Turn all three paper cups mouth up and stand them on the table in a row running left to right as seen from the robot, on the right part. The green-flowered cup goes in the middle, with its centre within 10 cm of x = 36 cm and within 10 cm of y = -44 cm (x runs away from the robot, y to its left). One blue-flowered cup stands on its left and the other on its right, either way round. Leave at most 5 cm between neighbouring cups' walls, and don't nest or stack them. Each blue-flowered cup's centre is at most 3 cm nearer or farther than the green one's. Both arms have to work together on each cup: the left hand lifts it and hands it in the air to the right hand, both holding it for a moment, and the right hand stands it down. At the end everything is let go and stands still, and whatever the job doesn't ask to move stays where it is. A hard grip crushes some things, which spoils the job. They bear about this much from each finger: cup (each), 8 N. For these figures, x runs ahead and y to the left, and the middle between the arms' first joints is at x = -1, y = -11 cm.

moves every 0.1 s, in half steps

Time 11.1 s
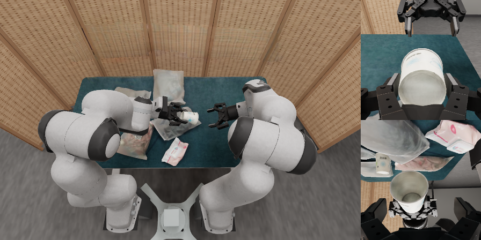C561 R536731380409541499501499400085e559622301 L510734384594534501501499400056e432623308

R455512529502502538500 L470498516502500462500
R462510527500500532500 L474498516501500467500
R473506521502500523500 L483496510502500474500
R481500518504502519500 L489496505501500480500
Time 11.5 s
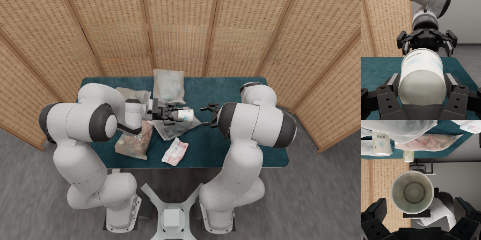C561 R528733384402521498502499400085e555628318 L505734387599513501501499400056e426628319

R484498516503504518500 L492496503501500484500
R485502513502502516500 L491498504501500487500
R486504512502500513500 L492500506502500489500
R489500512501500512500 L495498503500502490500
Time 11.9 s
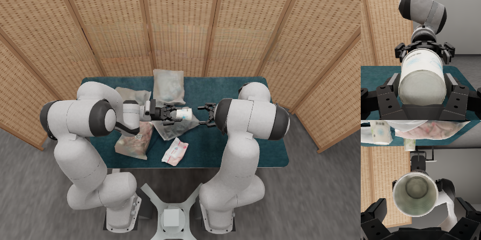C561 R525734386401510498502499400085e554632325 L504734388600504501501500400056e424630323

R497498510501502509500 L497500502500502493500
R494500509502502510500 L497500502
R491500509502502513500 L498498501502500496500
R491502509500502514500 L497498500
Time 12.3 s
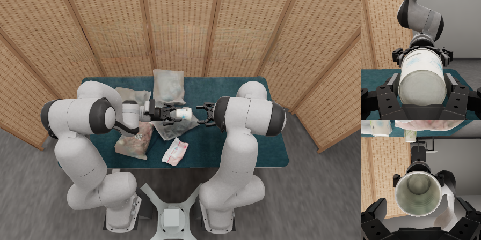C561 R522734387400502499501499400085e554635329 L503733388600501501501500400056e423631325

R497502507500502507500
R503498505
R505496504
hold
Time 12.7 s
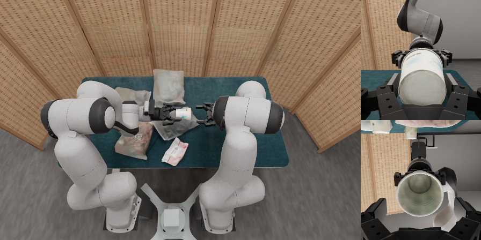C561 R522734388400500499501499400085e554636331 L503733388600501501501500400056e423632326

hold
hold
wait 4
R481502501
R463504499
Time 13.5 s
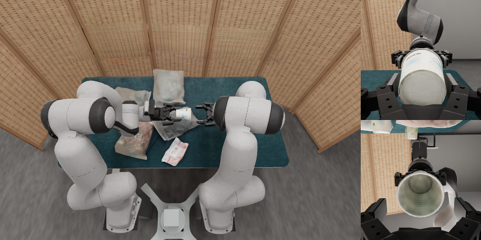C561 R521734388400500499501500400085e554636330 L503733388600500501501500400056e423632326

R451504500
R458502500
R471500504
R477500502
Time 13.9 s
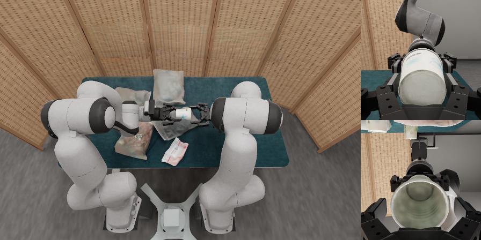C561 R513734388400500499501500400085e552635329 L503733388600500501501500400056e423632326

R484500502
R487500502
R490498502
R484500502
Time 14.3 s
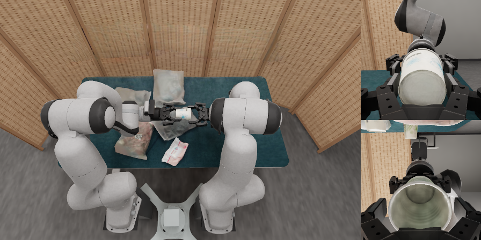C561 R510734388400500499501500400085e551634329 L503733388600500501501500400056e423632326

R481500501
R487500502
R494500502
R497500502
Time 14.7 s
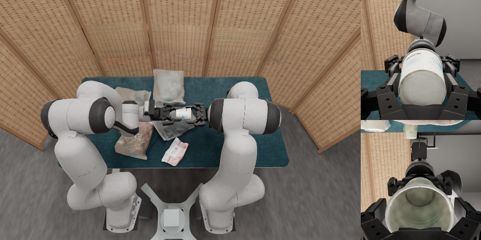C561 R508734388400500499501500400085e550634328 L503733388600500501501500400056e423632326

R496500501500500500482
R496500501500500500482
R496500501500500500486
R497500502500502500495
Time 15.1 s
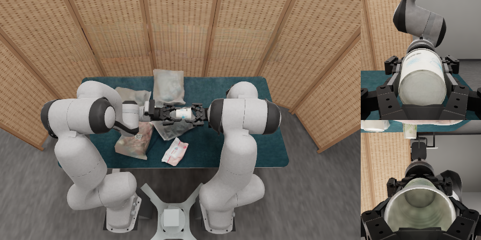C561 R507734388400500499501500400067e550634328 L503733388600500500500500400056e423632326

hold
hold
hold
hold
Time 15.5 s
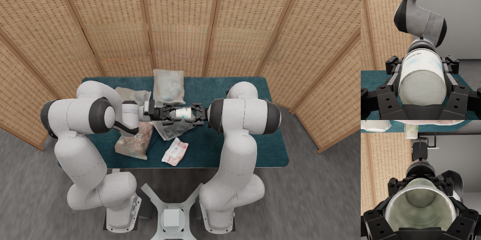C561 R507734388400500500500500400067e550634328 L503733388600500501501500400056e423632326

L502500499500500500529
L502500499500500500529
L502500499500500500525
L500500500500500500517
